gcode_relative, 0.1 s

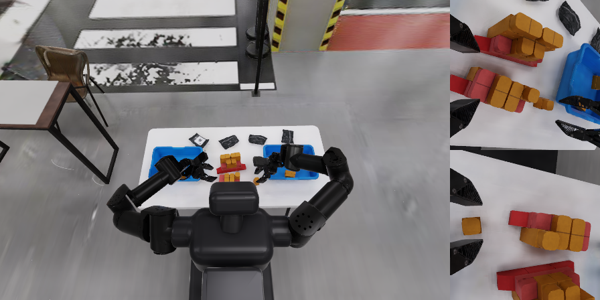R 419 -164 102, -3 42 -91, 99 12 2, 46. L 429 93 139, 20 -63 -75, -94 -34 4, 61. Camera -197 2 1437, 52 2 -86, 0 -100 -2

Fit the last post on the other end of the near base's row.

T1 G91 G1 X3.0 Y-2.1 Z-0.6 A-0.8 B-0.2 C0.9 S46.9
T2 G91 G1 X1.0 Y9.1 Z2.3 A0.5 B0.4 C3.8 S59.4
